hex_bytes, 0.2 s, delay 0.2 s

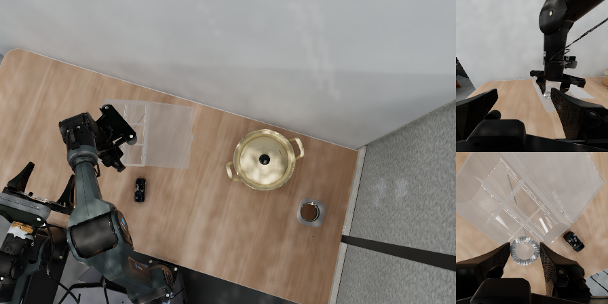R -318 1058 169, 1 100 -2, 66 -3 -75, 53. L -430 962 95, 27 20 94, 96 4 -29, 100. Camera 1121, 0 99 15, 100 0 0

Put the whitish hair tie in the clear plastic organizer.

7FE7FD845800800800852800800800800800800000
